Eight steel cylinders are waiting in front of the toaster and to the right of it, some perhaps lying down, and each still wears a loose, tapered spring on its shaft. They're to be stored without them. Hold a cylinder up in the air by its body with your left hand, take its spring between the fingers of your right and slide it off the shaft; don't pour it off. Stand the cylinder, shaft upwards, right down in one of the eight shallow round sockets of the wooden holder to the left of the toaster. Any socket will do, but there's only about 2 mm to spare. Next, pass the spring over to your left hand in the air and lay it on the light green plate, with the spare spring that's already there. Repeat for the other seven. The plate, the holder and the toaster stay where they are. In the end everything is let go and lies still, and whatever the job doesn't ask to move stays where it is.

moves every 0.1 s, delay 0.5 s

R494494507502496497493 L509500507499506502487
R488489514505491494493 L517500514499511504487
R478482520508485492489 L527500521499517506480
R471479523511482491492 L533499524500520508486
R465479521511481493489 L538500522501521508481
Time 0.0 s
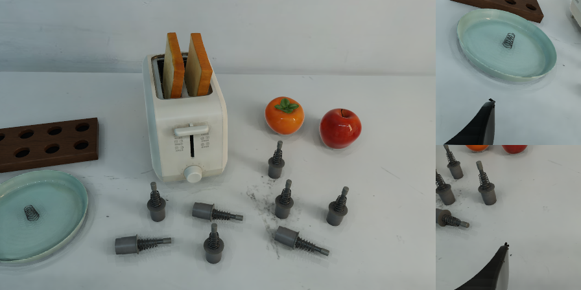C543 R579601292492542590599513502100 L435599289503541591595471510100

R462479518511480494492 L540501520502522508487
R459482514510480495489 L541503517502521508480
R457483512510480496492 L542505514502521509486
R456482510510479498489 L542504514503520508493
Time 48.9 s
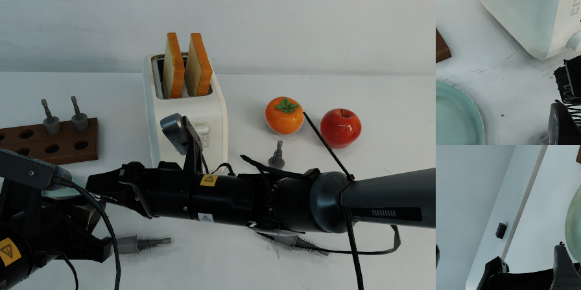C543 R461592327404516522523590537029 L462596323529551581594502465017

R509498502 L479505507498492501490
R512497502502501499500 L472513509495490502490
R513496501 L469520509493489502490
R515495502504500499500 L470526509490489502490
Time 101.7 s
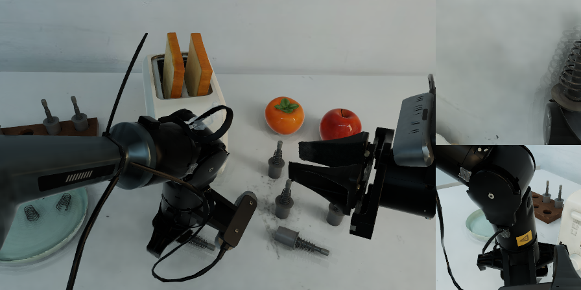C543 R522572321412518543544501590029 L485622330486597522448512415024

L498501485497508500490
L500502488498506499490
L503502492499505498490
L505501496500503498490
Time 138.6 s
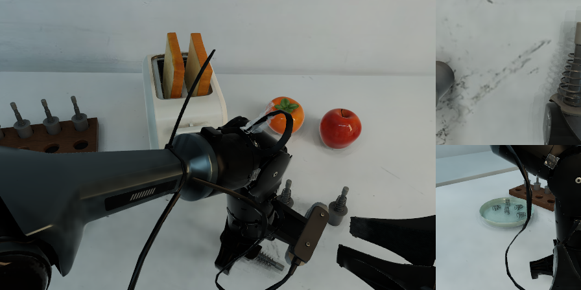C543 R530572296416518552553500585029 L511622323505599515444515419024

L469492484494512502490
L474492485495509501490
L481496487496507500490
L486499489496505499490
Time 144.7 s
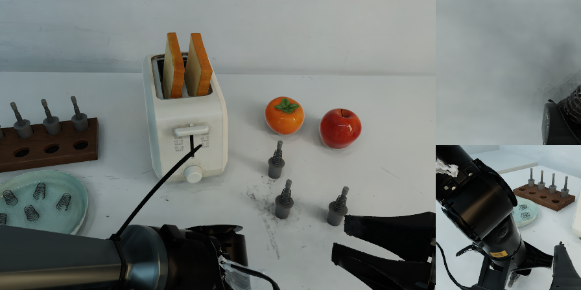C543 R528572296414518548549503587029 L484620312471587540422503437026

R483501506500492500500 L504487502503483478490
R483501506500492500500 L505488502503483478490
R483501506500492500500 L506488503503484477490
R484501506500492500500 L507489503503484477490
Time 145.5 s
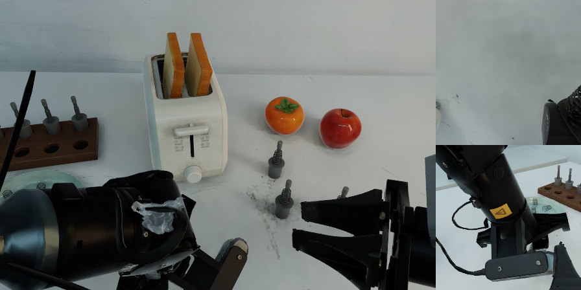C543 R519573301408520534536506593029 L482610312490592538456530416026

R484504506500493501500 L508491504503484476490
R484504506501493501500 L508492505504484476490
R484505505501493501500 L508492505504484476490
R484505505501494500500 L508491506504485475490
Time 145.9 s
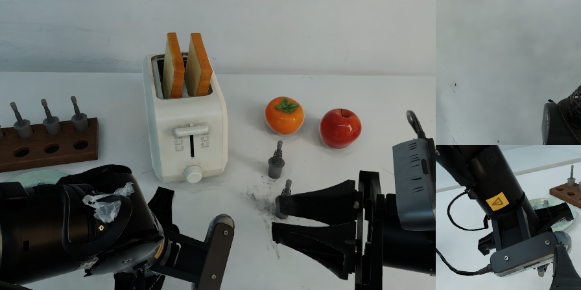C543 R514575303406520526528509596029 L482609312503592540480539410026

R484505505501494500500 L508489506504485475490
R483504505502495500500 L508486507504485475490
R483505506502495501500 L508485507504484475490
R483505505502495501500 L507483508504484475490
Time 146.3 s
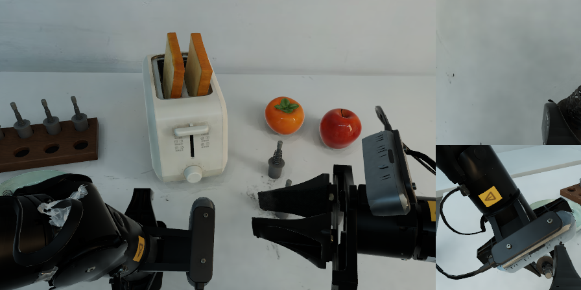C543 R510576305404519521523510597029 L482609311513590542501542409026

R484505505502495501500 L507481508504484475490
R484505505503495500500 L507480508504484474490
R484505505503495500500 L507479509504484474490
R484505505503495500500 L506477509504485474490
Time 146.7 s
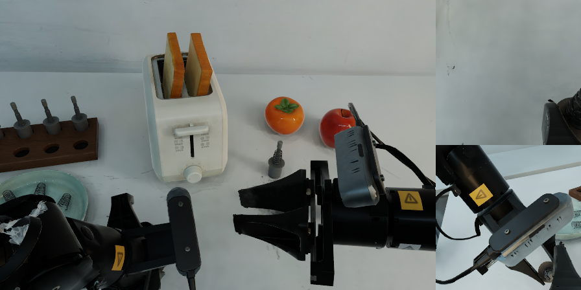C543 R505579308403519516518510598029 L482609311525584547527541413026

R483505504503495500500 L505476510505485474490
R483505504503496500500 L503475510505485474490
R484505504504496500500 L502474511505485475490
R489504502503497500500 L503477510505489481490
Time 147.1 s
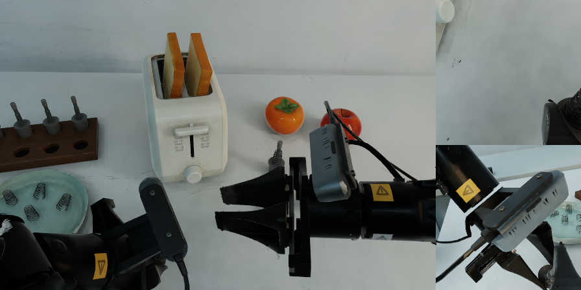C543 R501580310402519512514508599029 L482607312533579552546534418026

R490504502503497500500 L502477511505489482490
R489503502503498500500 L501477511506490482490
R489503502503498500500 L500477511506490483490
R489503502503498500500 L499476511506490483490
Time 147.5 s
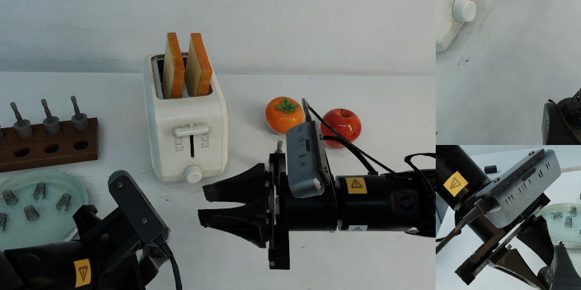C543 R496582312402518509510506599029 L482604312541570558565523427026

R490504502503498500500 L499476511506490483490
R490505502503498499500 L498476511506490483490
R491504502502498499500 L498478510505492485490
R493503501 L499480510505494489490
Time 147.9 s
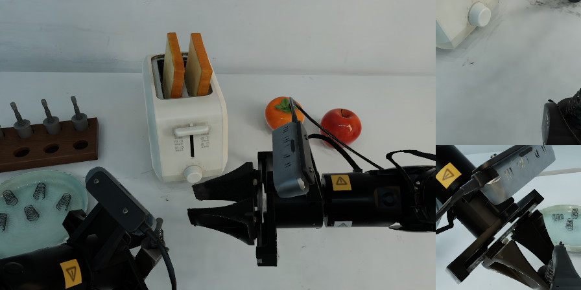C543 R493583313402518507508504600029 L482602313544564563574514434026

R496503500 L500482509505496492490
R497503499 L501483507506498495490
R497503499 L502483507506498495490
R497503499 L501484507506499495490
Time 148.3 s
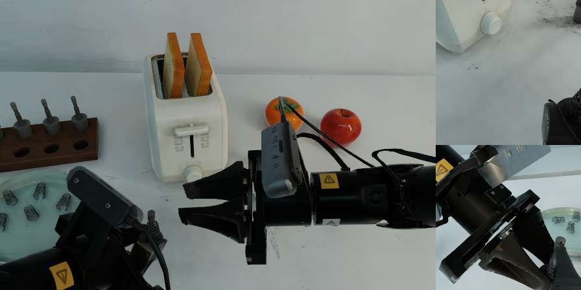C543 R491584314402517506507503600029 L481600314546558568581504442026

R498503500 L501487506505499496490
R499503500 L501491504503499497490
R500502500 L501495502
L500498501
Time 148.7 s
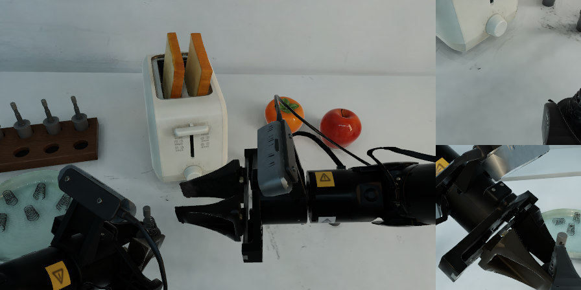C543 R490584314402517506506503600029 L481599315546556569582503443026

hold
hold
R492504500
R484507500500500501500
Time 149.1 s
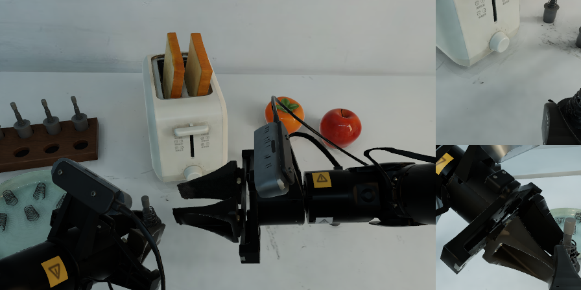C543 R490584314402518505506502600029 L481596316547552571583502444026

R477509501
R473508503
R476505504499501502494
R481503504499501502494
R489502502499501501483
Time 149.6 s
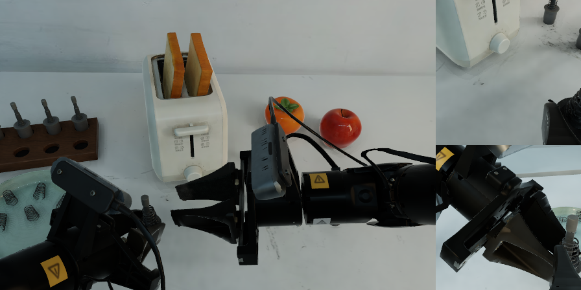C543 R488586313402519504505502600029 L481596316547552571583502444026

R495501501500501500486
R498501500500501500493
R499500500500501500495
hold
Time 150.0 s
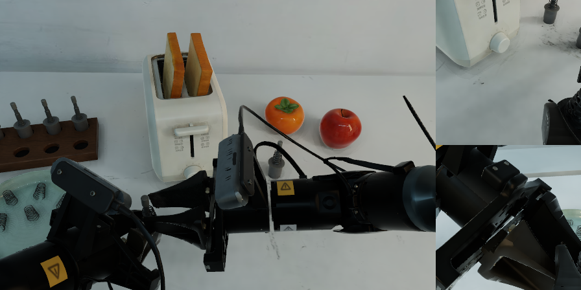C543 R480588314402517504505502600024 L481596316547552571583502444026

hold
R500494500499500500506
R502487500
R502478500
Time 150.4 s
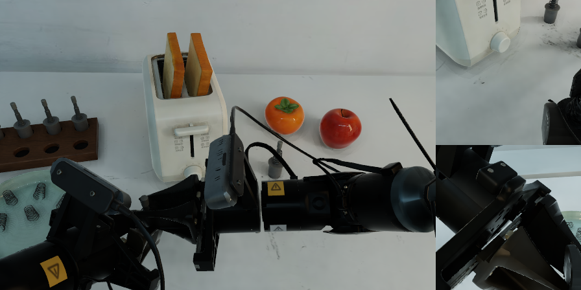C543 R479589314402517505505501600015 L481596316547552571583502444026

R502470499
R502462498 L500502499
R501458498 L499504498
R501459499 L500504498
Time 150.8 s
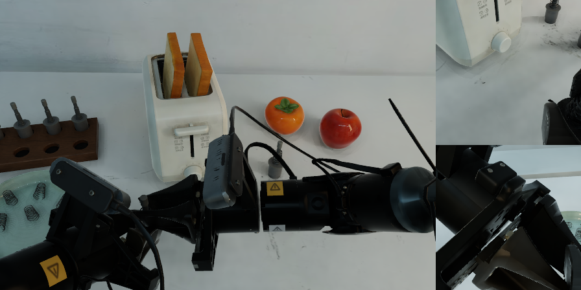C543 R479588314402518506506502600014 L481596316547552572583502444026

R502461500 L500504498
R502475500 L493505502498497501490
R503486501 L486505506498495501490
R503494501 L474506512498491501490
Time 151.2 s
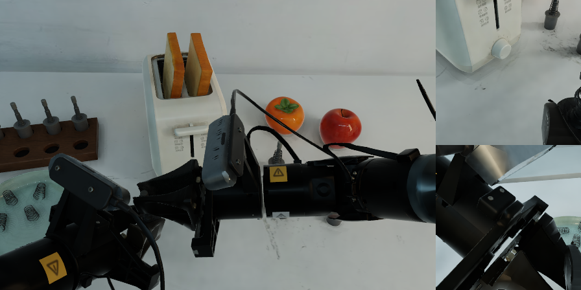C543 R479580315402518506507502600014 L481594317547550572583502444026

R503496502 L466506515498488501490
R503495502 L464508514498487501490
R503495502 L466511513497488501490
R497496502496502501500 L470512519497488501490
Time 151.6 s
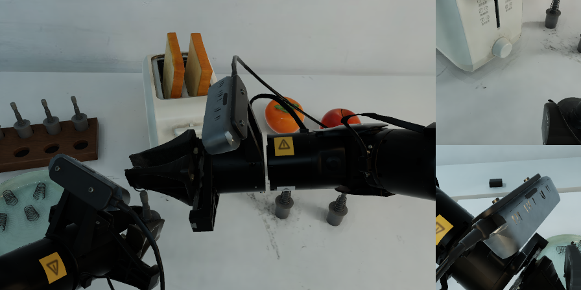C543 R478571314402517505505503600014 L480595317546551573584503445026

R493498504492502501500 L473513527496488501490
R488502508485504502500 L477511534497489501490
R483505510479505502500 L479507539498490500490
R481510512476506502500 L479505540499490500490
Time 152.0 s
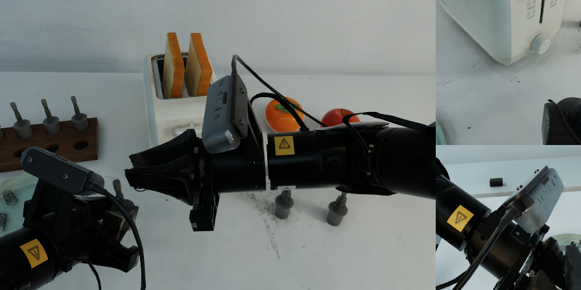C543 R478571314402518505505503600014 L468596323534552578591503459026

R482511512475506503500 L480505540499491500490
R483512512474506503500 L480505539500492500490
R484512511474506503500 L479505539500492500490
R486513510474505503500 L479505539499492500490
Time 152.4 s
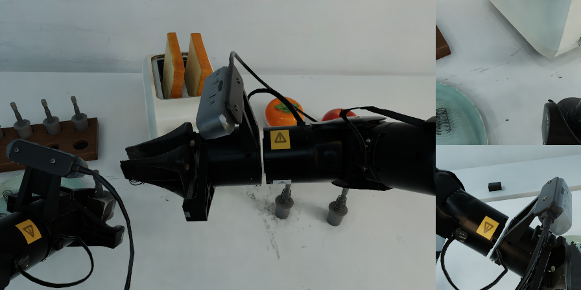C543 R476570316402517506509514599014 L461600332524556579595502469026

R488514509475505503500 L479504539499492500490
R487515509475505503500 L479504538498493500490
R486515509475505503500 L478505537498493500490
R483515510475505503500 L478506537497493500490
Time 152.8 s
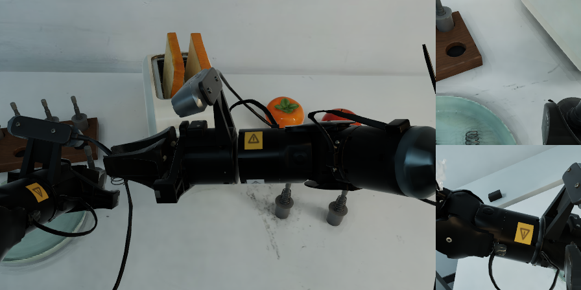C543 R470573320402517509515540590014 L454602345516557580598502479026

R482514511475506504500 L479506537497494500490
R487510508483504503500 L485505524498496500490
R487509507485504502500 L487507521498496500490
R486509507486504502500 L488508520498497500490
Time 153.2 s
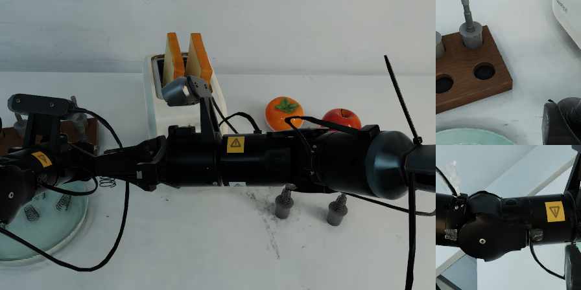C543 R467577322402517510518563575014 L448602358510558581599502486026

R486509507485504502500 L488508521498497500490
R489508505489503502500 L490506515
R492506504491502502500 L492507512
R493505503493502501500 L493507511
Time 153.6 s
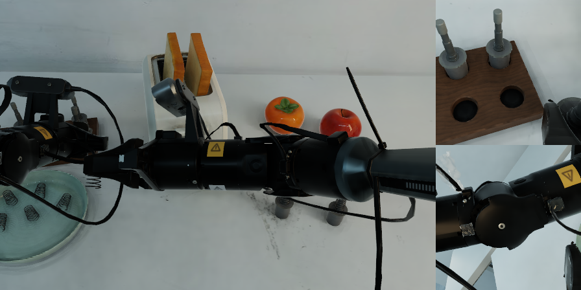C543 R462580325402516512520578559014 L443604368505559581600502492026

R493505502494501501500 L493508510499498500490
R494505502495501501500 L494507509
R494505502495501501500 L494506508
R494504502495501501500 L494506508
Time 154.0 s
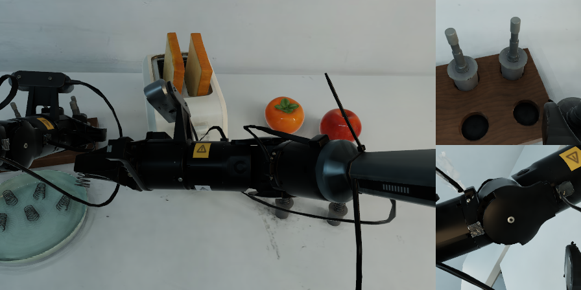C543 R458582327402516514521586547014 L440606374504560580600502494026

R494504502495501501500 L494506507
R495504501496501501500 L495505506
R497504500 L496503504
R497504500 L497502502
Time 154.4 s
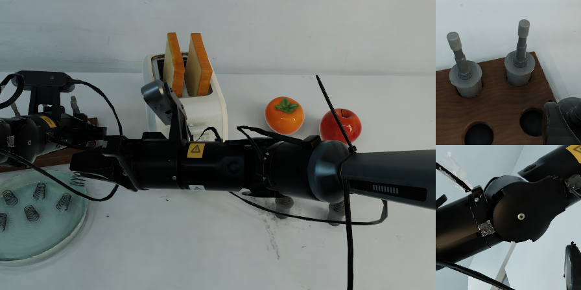C543 R457583328402516514521588543014 L439608376503560580600503495026

R498503500 L497501501
R498503500 L497501501
R498503500 L497501501
L498501501
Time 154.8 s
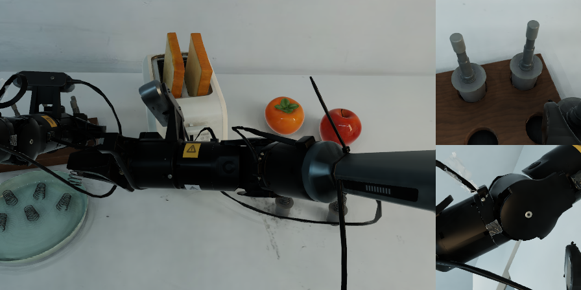C543 R456583329402516514521590539014 L438609378502560580600502495026

hold
hold
hold
hold
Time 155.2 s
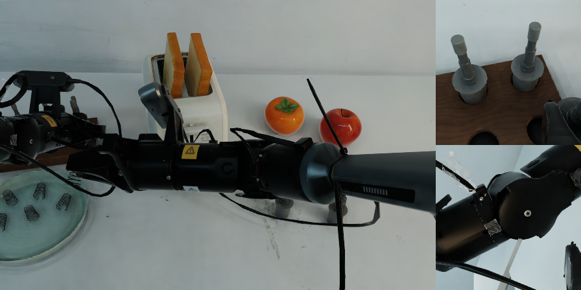C543 R456584329402516515521590538014 L438609379502560580600502496026

hold
L497505501
L494510503500499500490
L494512503
L495511504
L498505503
L499503503
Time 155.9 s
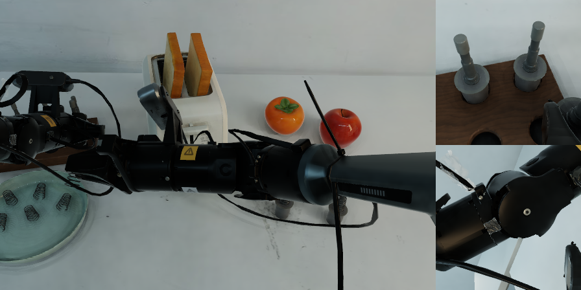C543 R455584329402516515520590538014 L437610379502561579600502496026

L500503503
L500503503
L500502504
L501502504
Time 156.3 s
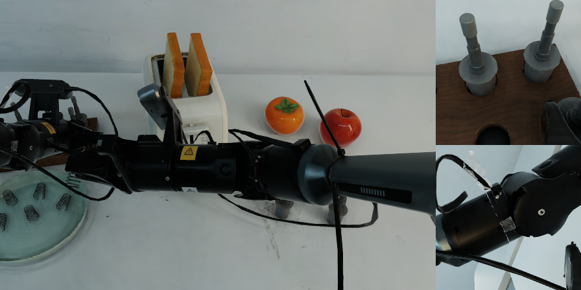C543 R455584329402516515520590538014 L435614379501562578600502497026

L501503504
L501505503
L501506502
L501506501
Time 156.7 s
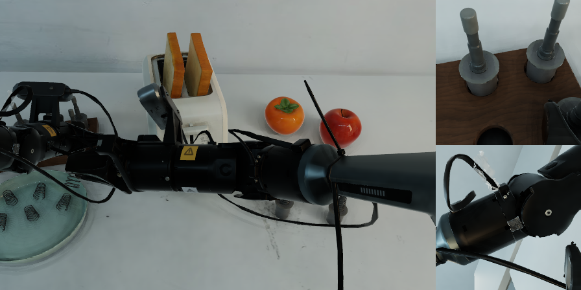C543 R455584329402516515520590538014 L435615380501561579600502497026

L500505500
L501503499
hold
hold
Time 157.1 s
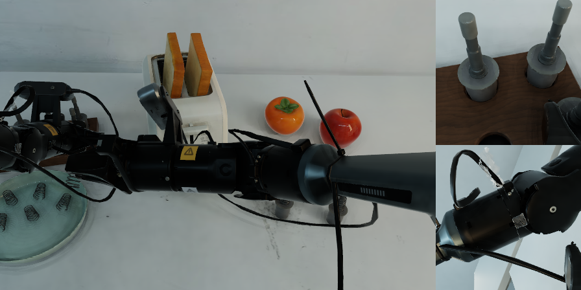C543 R455584329402516515520590538014 L435616381501561580600502497026

hold
L500501500500500500514
L500500500500500500510
L500496492499500499507
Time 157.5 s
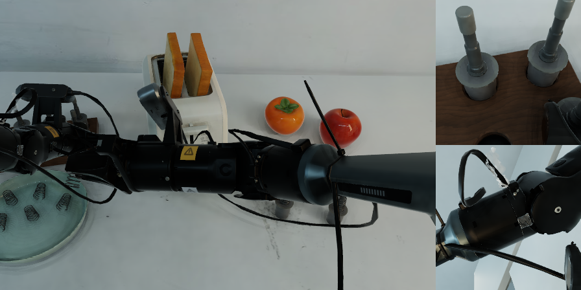C543 R455584329402516515520590538014 L435617381501561579600502497026

L500492484
L502486478
L503482476
L505477474499501501500
L505474471
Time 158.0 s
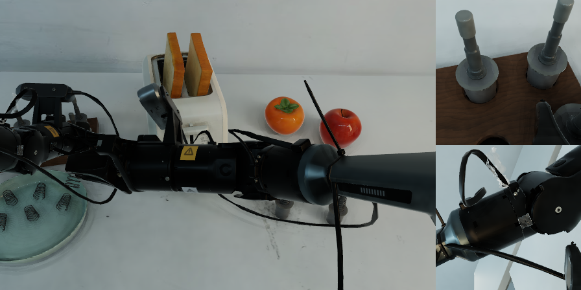C543 R455584329402516515520590538014 L435616381502560580600502497035

L507472470499502501500
L507471470
L507471470
L507471470
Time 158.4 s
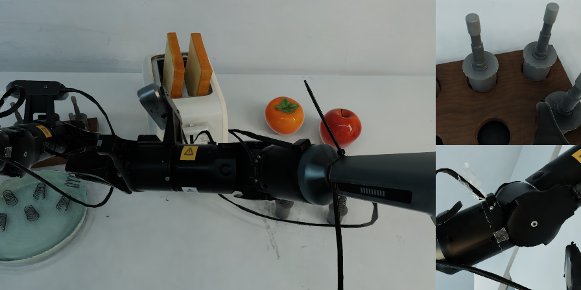C543 R455584329402516515520590538014 L435610375502559581600501497035

L508472469498502501500
L507472469498502501500
L507473468498502501500
L507474468498502502500
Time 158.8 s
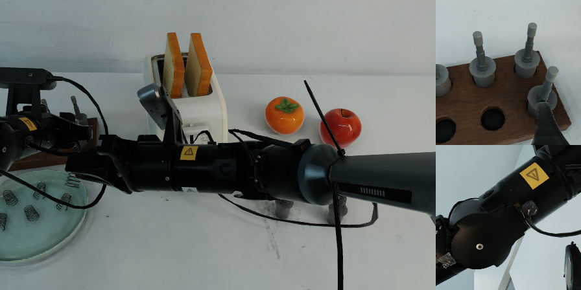C543 R455584329402516515520590538014 L437598367502558582600502496035

L507475467498502501500
L508477466498502500500
L509480464498503501500
L510483462498504501500
